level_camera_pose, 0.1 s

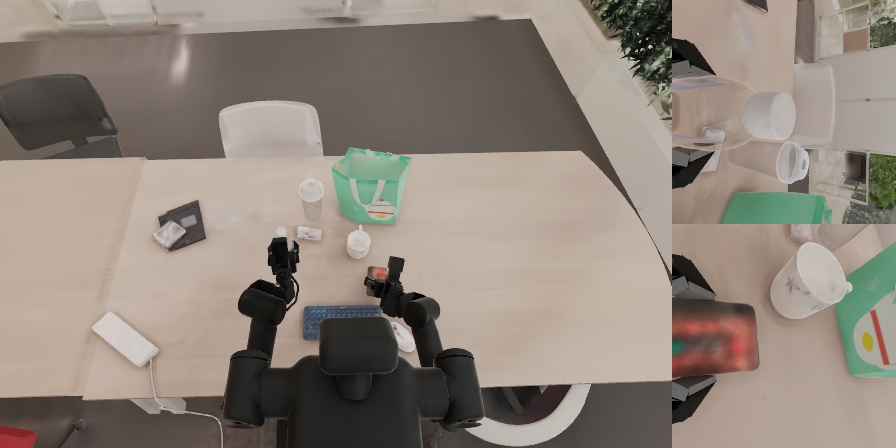R 166 1352 559, -14 77 62, 97 23 -8, 71. L -165 1199 625, -11 44 89, 99 0 12, 58. Camera 1414, 1 86 51, 100 -1 0
R541838390486577562597523492071 L459800406489544589599500512058

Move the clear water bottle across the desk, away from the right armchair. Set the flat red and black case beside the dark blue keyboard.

R523839393484578560598521499030 L459800406489544589599500512018
